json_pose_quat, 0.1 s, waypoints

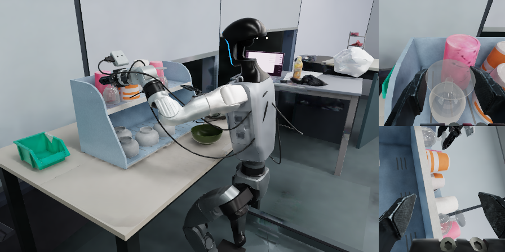R 294 -3 207, 70 60 39, -35 -20 92, 83. L 447 225 303, 98 -9 -20, -9 -100 2, 53. Camera -343 922 528, 49 -78 -37, -85 -53 0
{"right": {"position": [0.294, -0.003, 0.207], "rotation": [0.376, 0.210, 0.510, 0.744], "gripper": 0.083}, "left": {"position": [0.447, 0.225, 0.303], "rotation": [0.034, 0.773, -0.030, 0.633], "gripper": 0.053}}

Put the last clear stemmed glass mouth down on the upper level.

{"right": {"position": [0.291, -0.001, 0.206], "rotation": [0.359, 0.227, 0.509, 0.749]}, "left": {"position": [0.449, 0.230, 0.301], "rotation": [0.021, 0.770, -0.027, 0.637], "gripper": 0.035}}
